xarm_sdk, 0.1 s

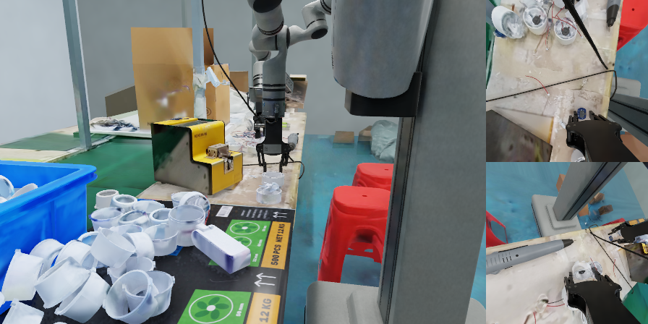R 270 -294 47, -10 48 -87, 27 86 44, 62. L 202 -34 15, -1 0 -100, -98 -19 1, 34. Camera 105 845 274, 19 -95 -26, -98 -20 0
right.set_servo_cartesian([270.1, -293.8, 46.9, 153.1, -12.6, 168.7])
right.set_gripper_position(839)
left.set_servo_cartesian([202.1, -34.1, 15.4, 179.5, 0.3, -79.1])
left.set_gripper_position(465)

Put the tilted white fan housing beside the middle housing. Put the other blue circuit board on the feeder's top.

right.set_servo_cartesian([268.3, -288.1, 36.0, 153.1, -12.8, 168.6])
right.set_gripper_position(850)
left.set_servo_cartesian([204.8, -34.8, 12.6, 179.7, 0.3, -79.0])
left.set_gripper_position(450)
